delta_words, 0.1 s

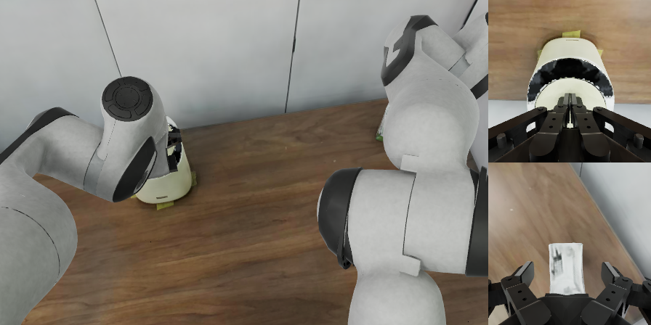R 348 975 643, -25 96 11, 39 0 92, 82. L -183 906 514, -7 95 30, -98 -1 -22, 1. Camera 1073, 0 88 47, 100 0 0

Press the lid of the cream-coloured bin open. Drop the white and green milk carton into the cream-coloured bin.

R left 2 down 5 tipaway 0 close 41 L down 6 tipaway 0 close 1
